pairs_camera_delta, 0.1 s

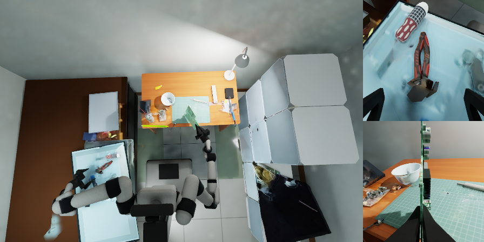R 110 33 1378, -52 -84 18, 84 -46 28, 2. L -629 370 1304, 56 -32 76, 63 76 -14, 82. Camera 1465, 0 -19 -98

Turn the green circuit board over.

R: position x=-2 y=-4 z=-4 rotation rx=-4.5 ry=-7.9 rz=+1.2 grip=-2 | L: position x=+0 y=+0 z=+0 grip=+1
